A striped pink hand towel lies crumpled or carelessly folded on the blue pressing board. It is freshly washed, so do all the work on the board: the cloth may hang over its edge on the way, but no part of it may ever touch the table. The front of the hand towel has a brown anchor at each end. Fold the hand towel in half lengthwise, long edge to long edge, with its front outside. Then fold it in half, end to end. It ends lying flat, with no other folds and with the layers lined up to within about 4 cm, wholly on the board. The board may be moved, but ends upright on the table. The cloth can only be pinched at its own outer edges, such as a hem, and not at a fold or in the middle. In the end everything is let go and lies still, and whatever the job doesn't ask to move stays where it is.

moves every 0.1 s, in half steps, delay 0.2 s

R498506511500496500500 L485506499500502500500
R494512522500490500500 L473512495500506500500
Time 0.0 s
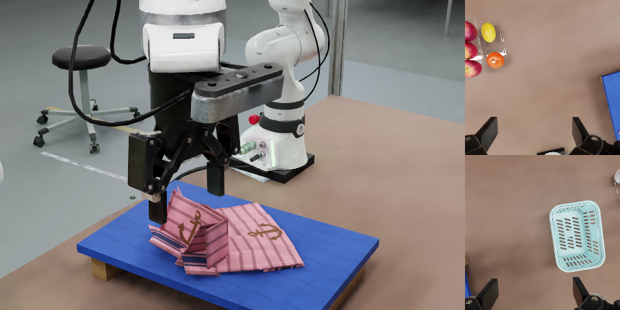C525 R487602430501600495435497424087e389554501 L637598625496600502425499434087e552557701

R489524549500480500494 L437526490498514500494
R482532567500472500494 L414536488498518498494
R478544588500464500491 L385550483498522498491
R475550594500460500495 L376556481498524498495
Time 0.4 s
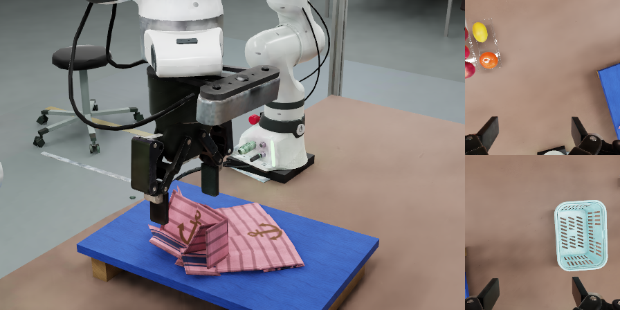C525 R485607439500600496446497416081e384554505 L626603623496600502419498441081e547555705

R474554599502460500490 L372558482498526498491
R474552597502460500494 L374558481498526498495
R475552594502460500491 L375556483498526498491
R476552596500460500495 L374556479498526498494
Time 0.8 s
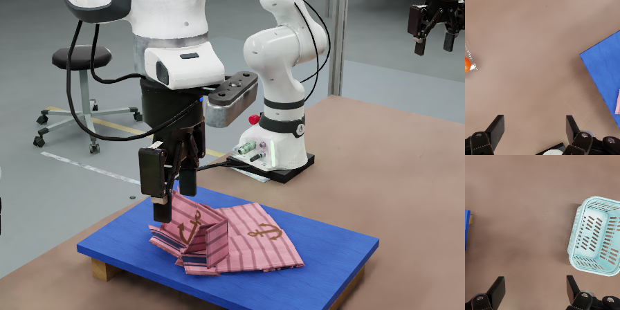C525 R480617459500600497475497403070e372554513 L599614618497600502409498458071e535553716

R476552596500458500491 L374556481498524500490
R476552596502458500495 L374556481498524500494
R476550596502460500490 L374556479498526498491
R476550596502460500494 L374556479498526498495
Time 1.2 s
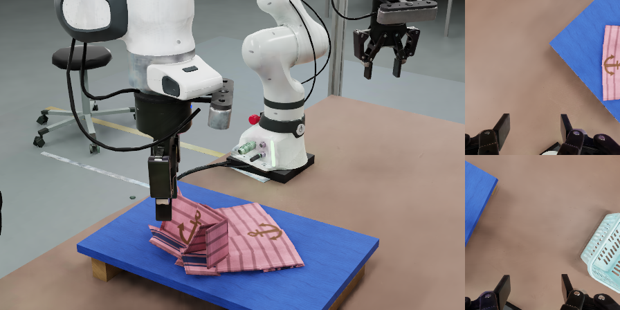C525 R474629482500600498510498401059e359556518 L568627613498600502402498479059e527554724

R476550596500460500490 L374554479498524500491
R476552596502460500495 L378554481498524500494
R476552596502458500489 L376554479498526498489
R476552596502458500495 L372556480498526498494
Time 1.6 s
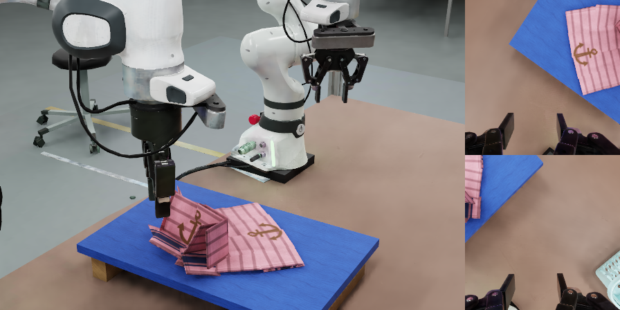C525 R469640503499600499540499408047e351558519 L542638609499600502400499499048e524554726

R476550596502460498490 L373556478498524500490
R478550596502460498495 L377556477498524500495
R480544585502464500491 L390550478500522500492
R482540575502470500500 L401544480500518500495
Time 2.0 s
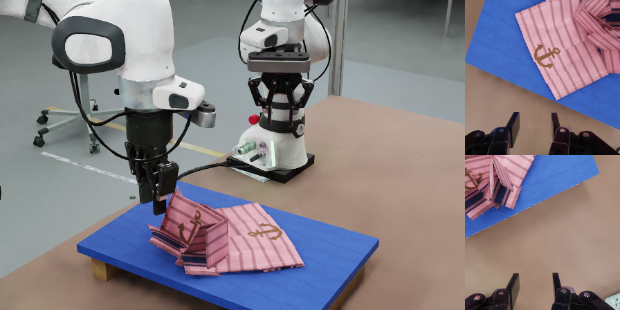C525 R464650523500600499566499425037e347560517 L515650605499600501402499518037e524554722

R489526551502480500495 L438528485500512500500
R494518534502486500500 L461516489498508498500
R500506512502494500500 L487506496
R501502504 L494502499
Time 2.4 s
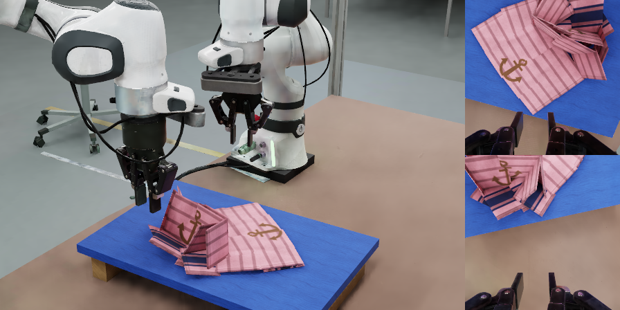C525 R462655533500600500576500435031e346560515 L503656603499600501403499526033e524554717

hold
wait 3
R509504504500502500500 L502504502500490500500
R520506506500506500500 L501508504500480500500
R544514516500512500500 L502516508500462500500
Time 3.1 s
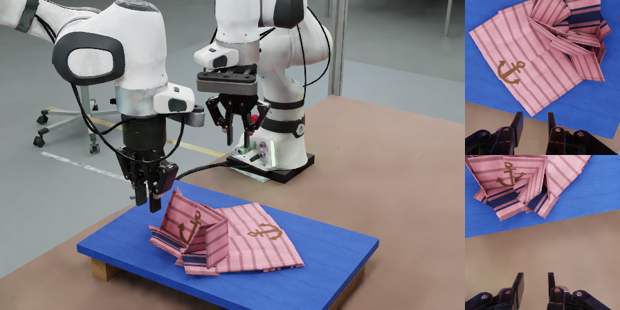C525 R462655533500600500576500435031e348559515 L502656603500600500403500523033e524554717

R561520521500516500500 L498522513500444500500
R577526530500518500500 L501530518500430500500
R585526530498522500500 L502532520500420500500
R590526532498524500500 L502532520500418500500
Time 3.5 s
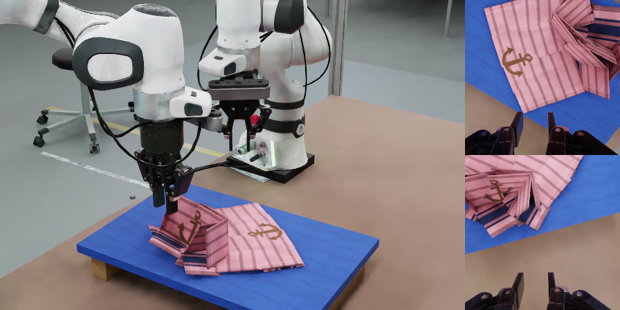C525 R475660538500600501566500425031e363556516 L503661605500600501403500476033e523554717

R588526532498522502500 L499532518500418500500
R587526530498522500500 L500532520500418500500
R587526530498524500500 L502534520498418498500
R588528532498524500500 L502534520498418498500
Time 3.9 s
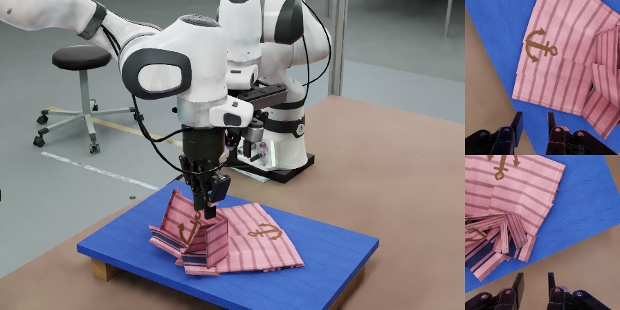C525 R491665544500600501554501416031e382554516 L503668609499600501430500428033e521554718

R590528532500522500500 L500534520500418498500
R590532532500522500500 L502532520500418500500
R587538530498522500500 L501532518500418500500
R579544530498520500500 L501530518500428500500
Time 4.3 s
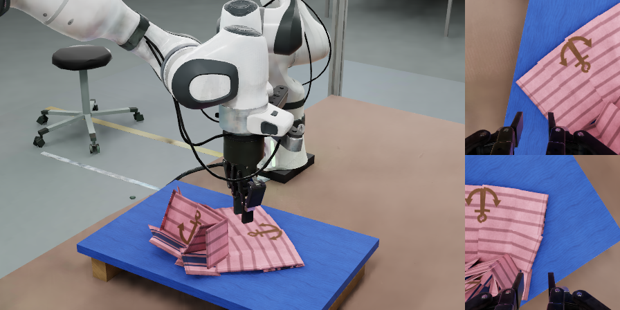C525 R511672551500600501536501407031e406559514 L504676613499600500494500400033e519555718

R570542527498518500500 L501526514500438498500
R547530513498512500500 L500516508498458498500
R530518508498508500500 L500510508498474500500
R511506504 L499504504500488500500
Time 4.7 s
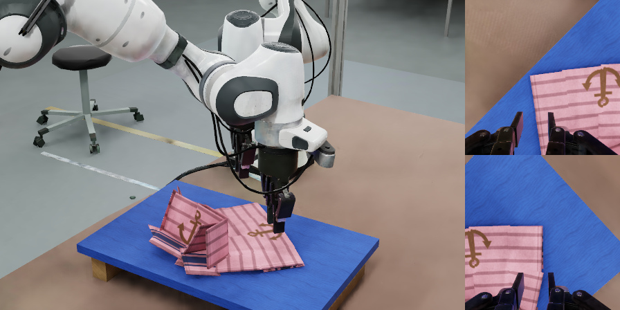C525 R523680556500600501525501403031e419565513 L504680616500600500533500406033e517555719

R504500501
hold
hold
hold
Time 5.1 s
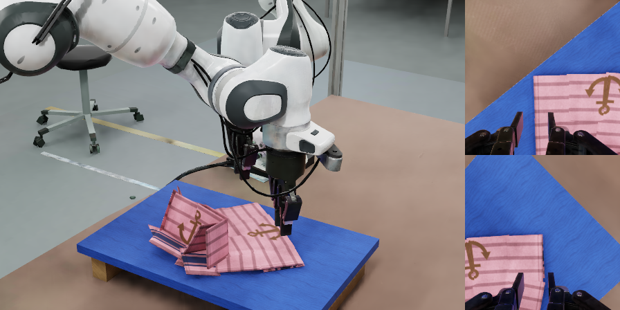C525 R524681556500600501524501403031e422567514 L504681616500600500536500407033e516555719

hold
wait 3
R500514500 L500512500
R500526500 L500524500
R502552500 L500550500
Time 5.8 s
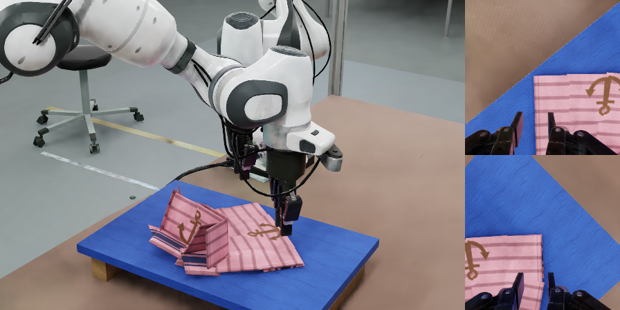C525 R524682556499600500524500403031e424568514 L504682616500600500536500407033e517555716

R502566500 L500568500
R502570500 L500572500
R502564500 L502566498
R502544500 L502546498
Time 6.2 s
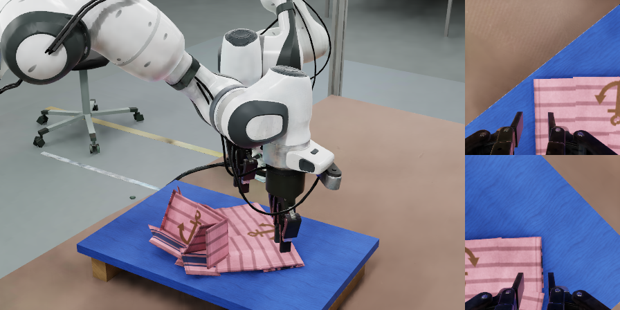C525 R524695556499600500524500403031e428571514 L504695617500600500536500407033e522555707

R502532500 L500534498
R502516502 L502518500
R500510500 L502512500
R500508500 L502506500
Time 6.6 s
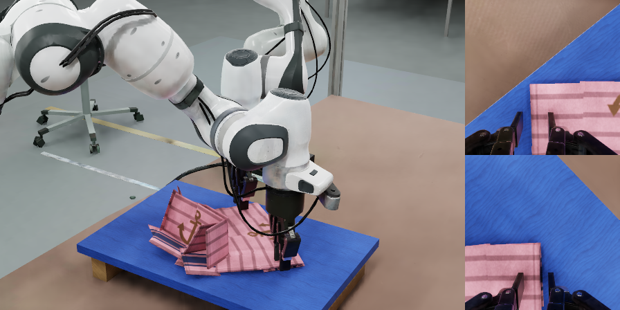C525 R524701556499600500524500403031e431573514 L504701616500600500536500407033e527555700

R500508500 L502506502
R500508500 L500506502
R500508500 L500506502
R500508500 L501506504
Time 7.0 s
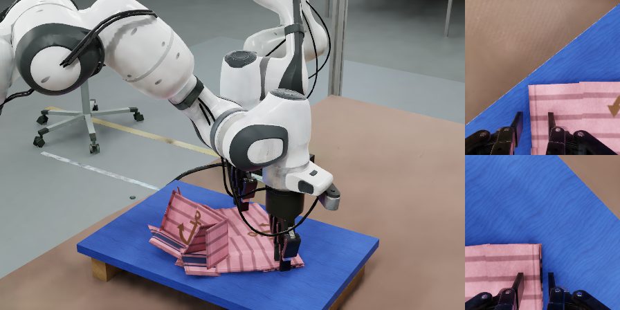C525 R524701556499600500524500403031e431573514 L504701616501600500536499407033e527555699

R500508500 L501506504
R500508500 L501506504
R500508500 L501506504
R500508500 L501506504
R500508500 L501506504
R500508500 L501506504
R500508500 L501506504
R500508500 L501506504
R500496500 L501496504
R500486500 L501486504
R500486500 L501486504
R498492500 L500492502
R496500503
R498500502
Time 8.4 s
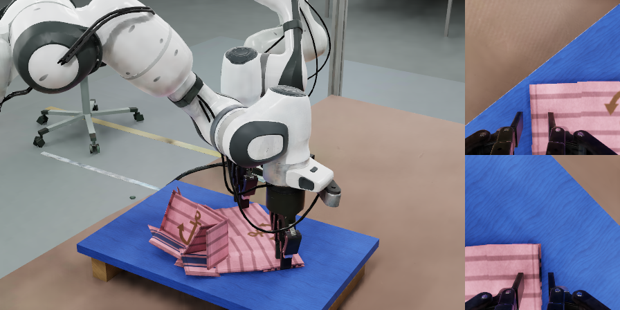C525 R525699556500600499524500403031e430573514 L504699616500600500536500407033e526555701

hold
hold
R498500500502500500468 L502500502500498500467
R498500500502500500468 L502500502500498500467
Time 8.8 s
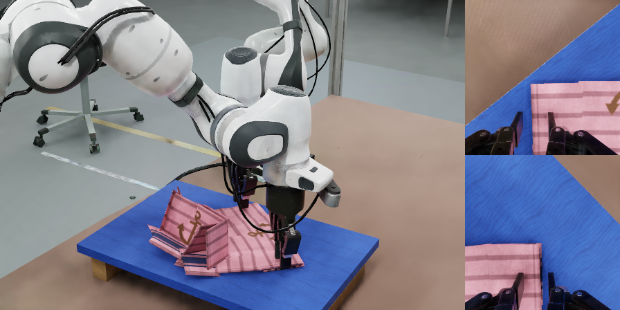C525 R524699556500600500524500403029e430573514 L504699616500600500536500407031e526555701

R498500498500500500472 L500500502500500500471
R500498500500500500483 L498500500498500500481
R500500500500500500488 L500500500498500500488
R500500500500500500488 L502500502500500500488
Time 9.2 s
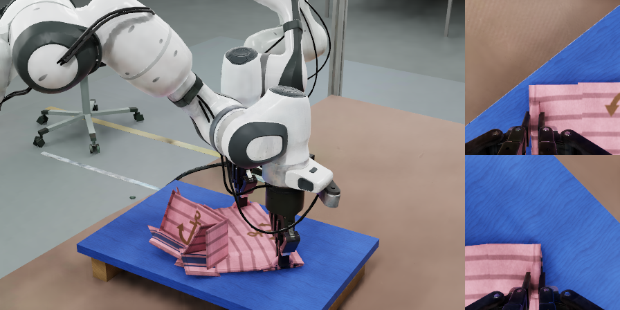C525 R524699556500600500524500403011e430573514 L504699616500600499536499407012e526555701

R500500500500500500488 L500500500500500500488
hold
hold
hold
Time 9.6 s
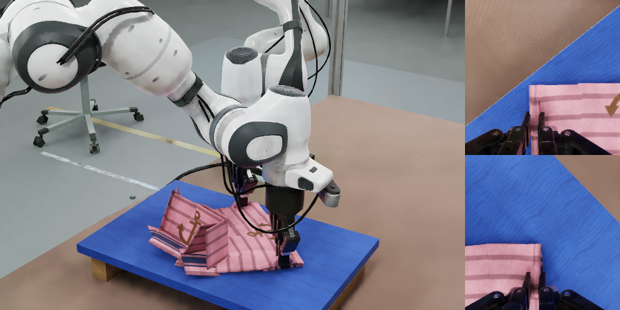C525 R524699556500600500524500403011e430573514 L504699617500600499536499407011e525555702

hold
R498490500 L498490502
R498480500 L497480505
R492454502 L494452509
R490436502 L490434512
R478416504500502500490 L485414517502504500490
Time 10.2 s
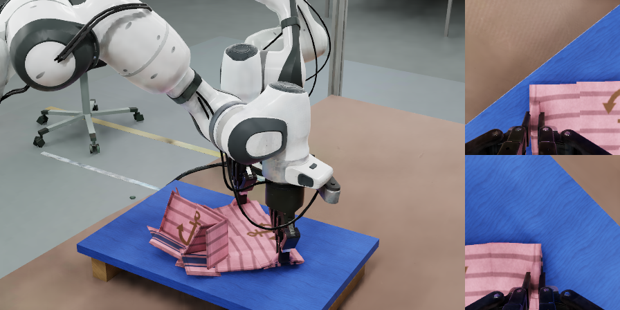C525 R524695556500600500524500403011e427570514 L504695617500600499537499407011e522555708

R471410506500506500490 L481408520502506502490
R444410507500512500490 L478406525502514502490
R426410508500518502490 L477408529502522500490
R400412511500526502490 L473410532502530500490
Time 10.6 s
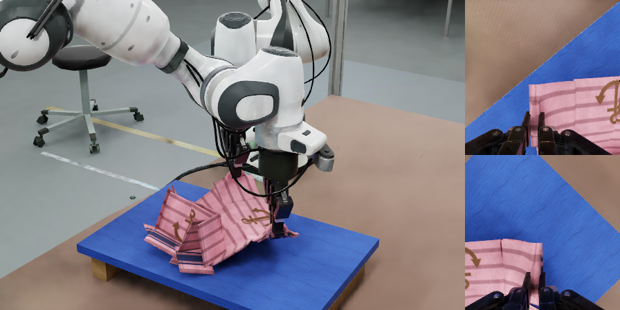C525 R518676558500600500519500402011e414563515 L500676620500600499531499405011e514556726

R391410515500530500490 L472410532500534502490
R383412516500532498490 L471410530500536502490
R383414518500532500490 L473412530502536500490
R386416522500530500490 L472412526502534500490
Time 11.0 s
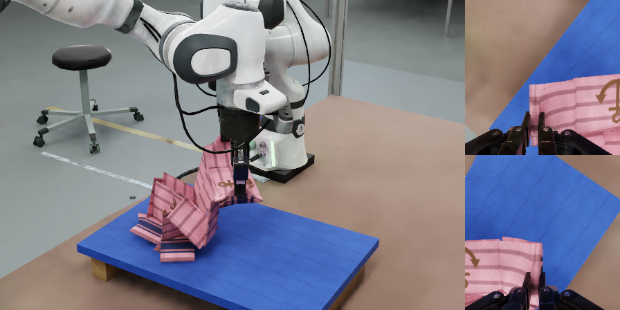C525 R497657561500600500498500400011e390556517 L493658627499600499506499400011e513560740

R389416525500530500490 L472414522502534500490
R386420532500528500490 L468418523500534498490
R382422535500528502490 L462420524502532498490
R386426540500528500490 L457424522502530498490
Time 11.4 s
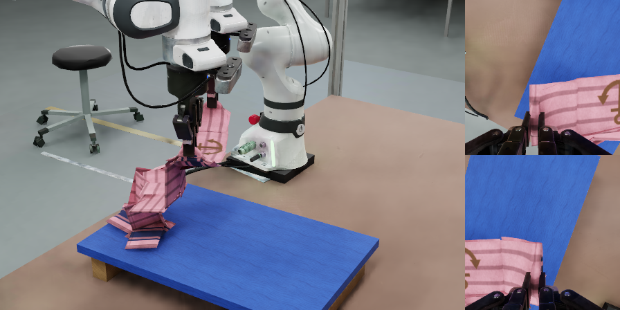C525 R473639567501600500476500403011e364556519 L486639631499600499480499402011e515561747

R386428542500526500490 L457424520502530500490
R388428544500524500490 L453428519502528500490
R390428542500524502490 L453428521502526498490
R404430541500518500490 L449432522502520498490
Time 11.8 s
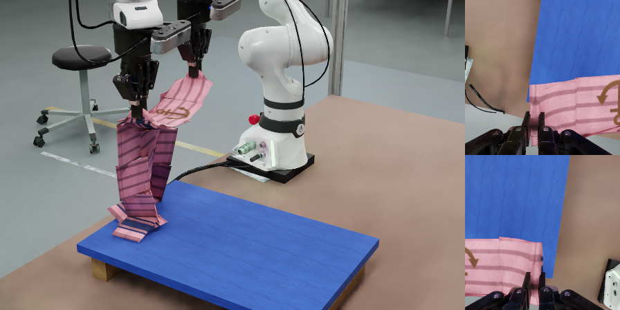C525 R448623576501600500458501409011e344561518 L476624636499600499459499409011e517561748

R412436539498514500490 L446434527502514498490
R425440535498508500490 L443440529502506498490
R433442533 L441442530
R444448529 L444450529
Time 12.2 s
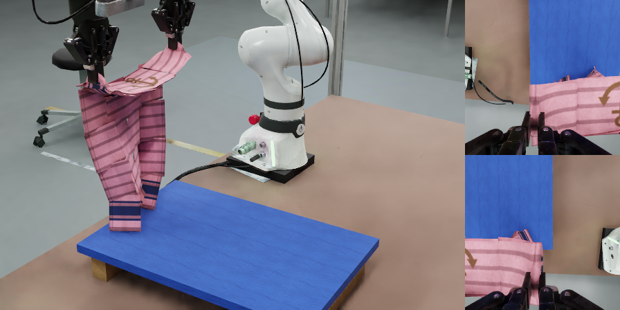C525 R427608585501600500449500414011e334566517 L462608643499600500448499414011e518560746

R450456526 L452456526
R469470516 L468470514
R480480510 L481482508
R493494503 L494494501
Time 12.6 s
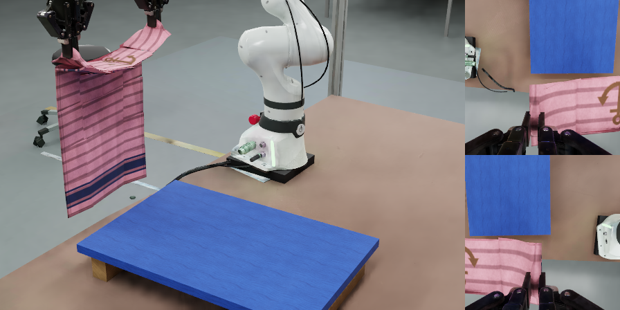C525 R419600590501600500449500414011e333567517 L454600647500600500448499414011e517559743

hold
hold
hold
hold
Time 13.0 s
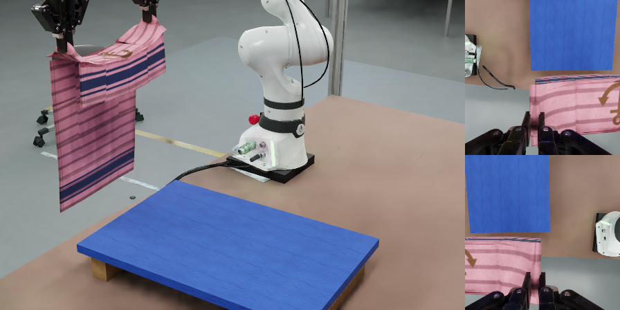C525 R418600590500600500449500414011e333567517 L453599648500600500448500414011e517559742

hold
hold
hold
hold
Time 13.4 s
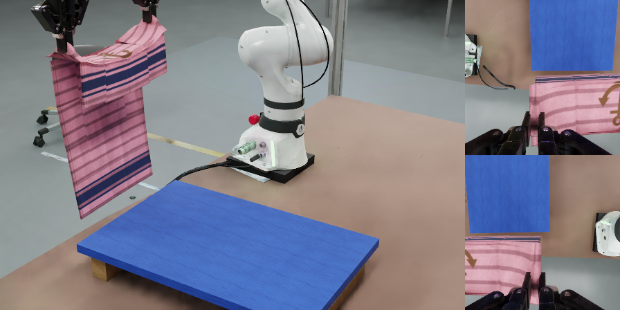C525 R418600590500600500449500414011e333567517 L453600648500600500449500414011e517559742

hold
hold
hold
hold
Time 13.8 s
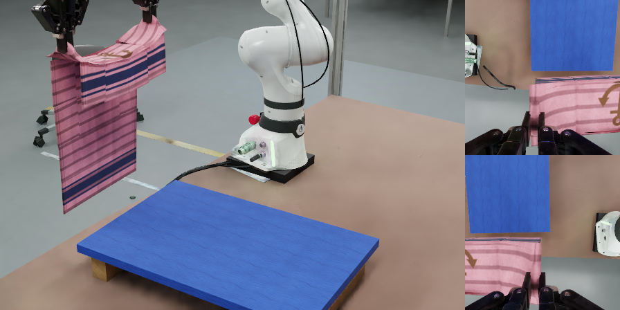C525 R418600590501600500449500414011e333567517 L453600647500600500449500414011e517559742

hold
hold
hold
hold
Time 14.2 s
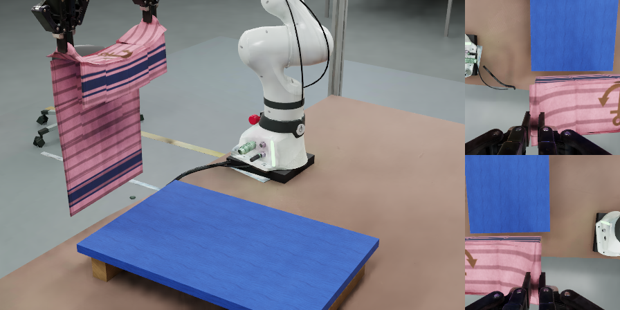C525 R418600590501600500449500414011e333567517 L453600647500600500449500414011e517559742

hold
hold
hold
hold
